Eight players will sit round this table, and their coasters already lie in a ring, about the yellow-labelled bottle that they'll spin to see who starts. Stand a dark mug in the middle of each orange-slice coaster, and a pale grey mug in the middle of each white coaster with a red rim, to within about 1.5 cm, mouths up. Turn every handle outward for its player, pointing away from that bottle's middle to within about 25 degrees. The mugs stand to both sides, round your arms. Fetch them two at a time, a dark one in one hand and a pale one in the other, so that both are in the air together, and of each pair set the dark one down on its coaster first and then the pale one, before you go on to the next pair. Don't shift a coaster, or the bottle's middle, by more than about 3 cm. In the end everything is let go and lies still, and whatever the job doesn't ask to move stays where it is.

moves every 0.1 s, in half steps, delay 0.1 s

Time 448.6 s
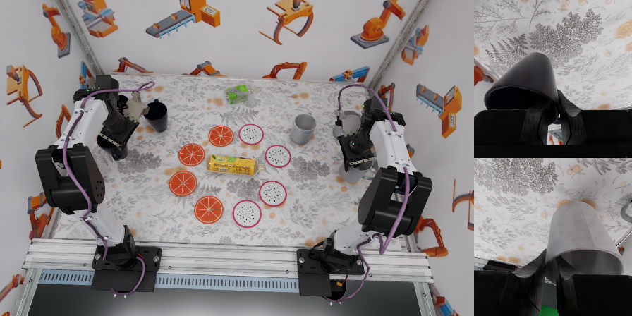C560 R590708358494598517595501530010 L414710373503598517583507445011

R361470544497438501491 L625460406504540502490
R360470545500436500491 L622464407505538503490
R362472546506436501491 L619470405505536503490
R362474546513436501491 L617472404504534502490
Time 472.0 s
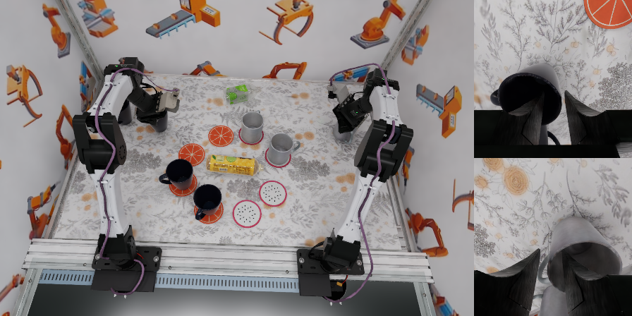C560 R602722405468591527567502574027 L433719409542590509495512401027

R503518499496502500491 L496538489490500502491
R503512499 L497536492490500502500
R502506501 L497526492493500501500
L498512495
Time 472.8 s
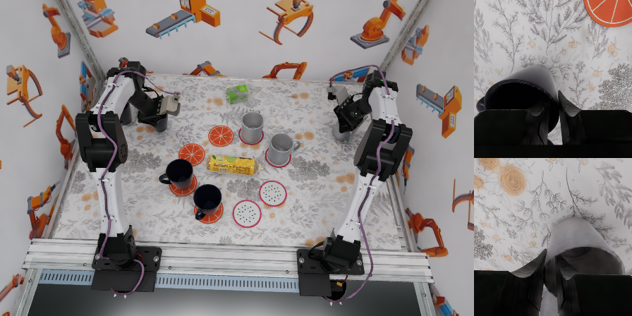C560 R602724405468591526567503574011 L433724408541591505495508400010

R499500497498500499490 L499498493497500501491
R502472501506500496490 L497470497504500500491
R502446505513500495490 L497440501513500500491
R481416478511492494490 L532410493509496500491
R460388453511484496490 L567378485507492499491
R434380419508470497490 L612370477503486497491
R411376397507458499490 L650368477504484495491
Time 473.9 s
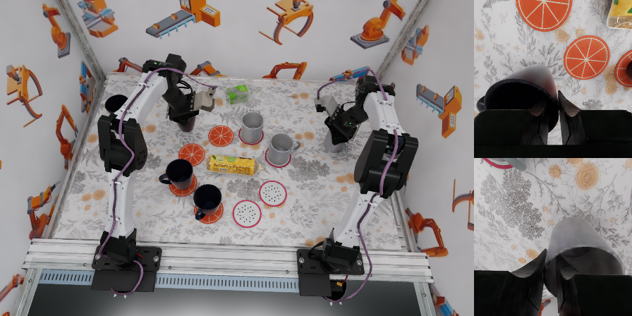C560 R586712382464592514550507586011 L464713401539592501499501400010

R389440383512442503490 L639416496526472486491
R389440383514442504490 L635416512537474477491
R386444385515440507490 L611436527540478475491
R383452386516440508490 L585456531538482476491
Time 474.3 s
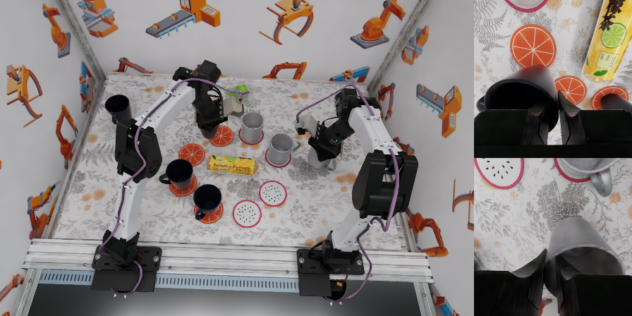C560 R569709364461592503525507597011 L485713394538592504506502400010

R377458395522438510490 L553462538531486481491
R372464401529438513490 L533460542527488484491
R380472422540442518490 L526444543526492486491
R387478443548448524490 L523444537524494487491
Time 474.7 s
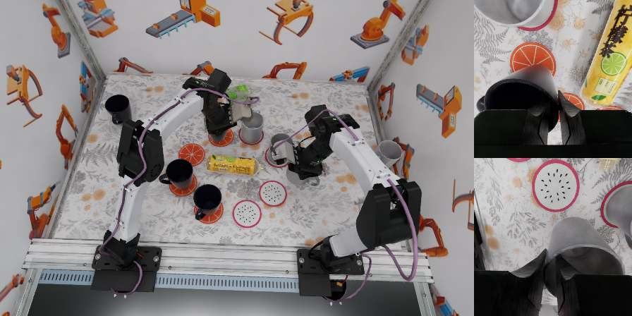C560 R551707345461592495493503600011 L491717394539591510511506401010

R410494471543460526490 L520442529521496488491
R424506493537470524490 L521442527519498487491
R445510514522484519490 L521442527519498487491
R461506522514490513490 L521442527519498487491
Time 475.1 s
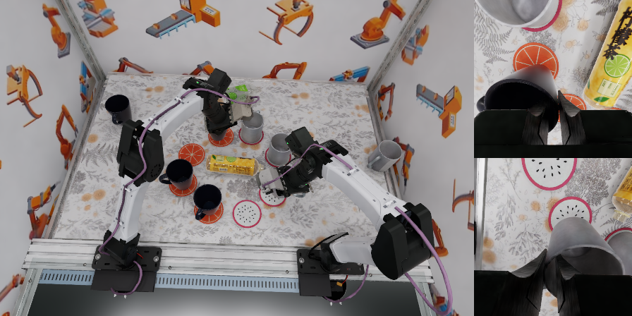C560 R540712335458591496472492596010 L491717395539591512512507401010

R470488528512496512490 L519444526519498487491
R474484523512496512490 L517446521517498488491
R476478518512494512490 L514450517515500491491
R477474516512494512490 L510460511511500494491
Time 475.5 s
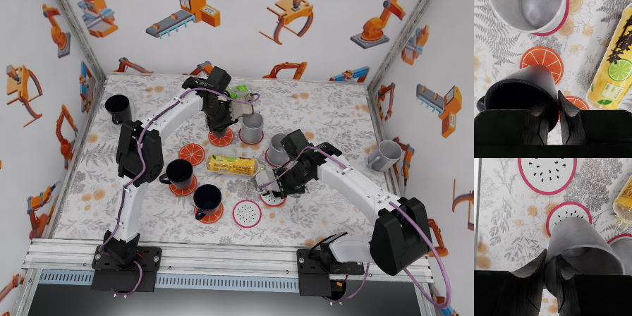C560 R539715336458591496472491596010 L493714397542589516513511402010

R478476514512494512490 L507476508506500496491
R478476514512494512490 L502494501
R478476514512494512490 L498506499
R480476510510496511490 L496508498
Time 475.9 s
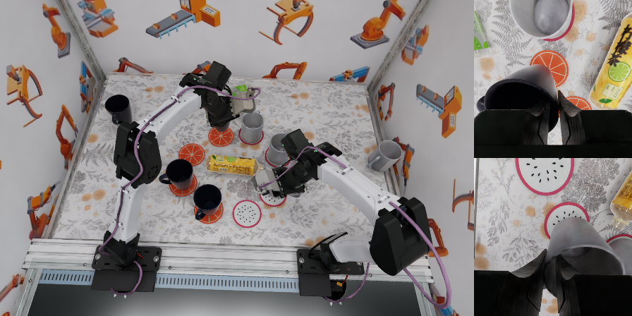C560 R538715337457590497472490595010 L494709399544587520514516402010

R483478508509496509490 L498508499
R489480506507496508490 L498508499
R493486506505498504490 L498508499
R497490507 L498508499
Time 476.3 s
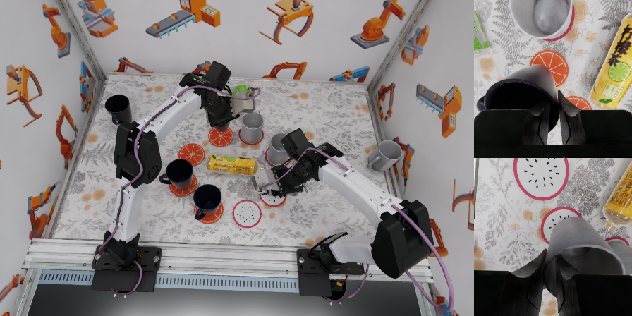C560 R536713337454589499471486595010 L494709399544587520514516402010

R499496506 L498508499
L498508499
L498508499
L498506499
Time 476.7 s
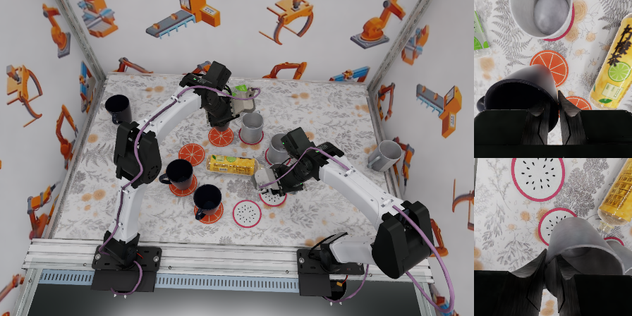C560 R536712338453588500471485594010 L494709399544587520514516402010

L498506499
L498506499
L498506499
L497508497
L497508497
L497508497
L497508497
L497508497
L497508497
R499502502 L498532495494500504491
R497502505 L499556493490502507491
R497502505 L497574492485502509491
R498502504 L498588490482502511491
L496586489484502510491
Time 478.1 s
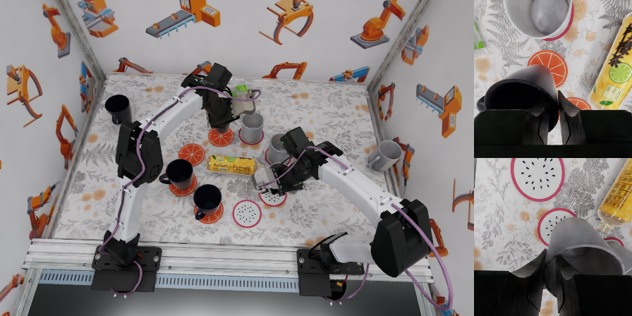C560 R535712338453588499470485594011 L494714399543589518514513402010

L496572489485502509491
L496556489489500506491
L496552489490500507491
R500522500489500495490 L496552489490502507491
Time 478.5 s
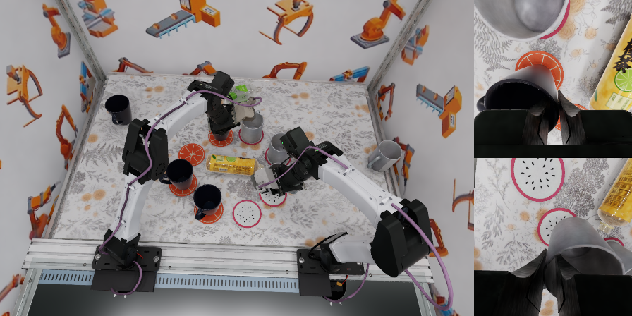C560 R535712338453588499470485594011 L494722398539591512513508401010

R503542499481500489490 L496556489488502508491
R505556494475500486490 L496552489490500507533
R509558486475500486490 L496546489490500507533
R509546486481500489490 L495534491494500504526
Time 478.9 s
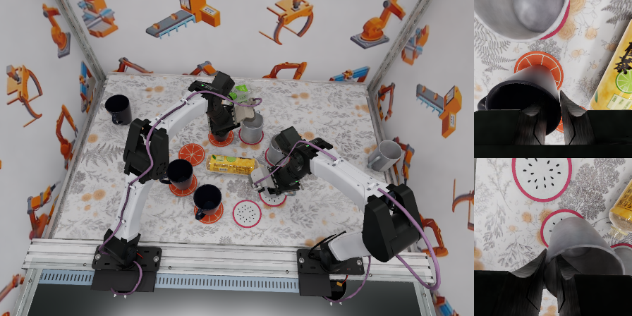C560 R535718339458590490470496595011 L494723398539591512513507401028

R509538485483500490490 L495520491495500502500
R509532485485500491490 L497490492500500500500
R510526483486500491490 L496464494505500498500
R511522481486500491490 L487418499513496491500
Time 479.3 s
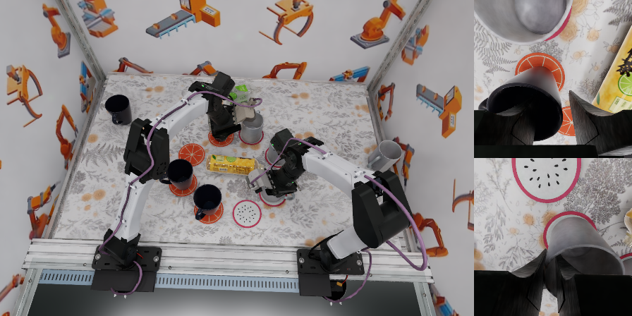C560 R536724338461591484470504595011 L494724398540591512513508401042

R511526481485500491490 L479374502522492486500
R511524481486500491532 L434372514520472485500
R511524481489500495532 L392398525512452484500
R511516481493500497525 L353452536501434487500
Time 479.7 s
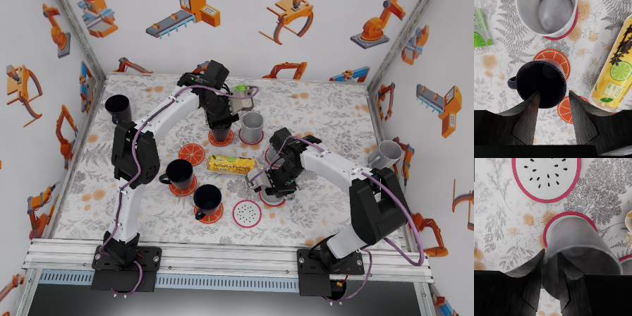C560 R535724339462591483470505595028 L491706400546586525519518403042

R515506476493500497500 L340490541492428490500
R513480477504500502500 L346504537490426489500
R508454482513500506500 L354500534492426488500
R513414486531502514500 L353494531495426487500
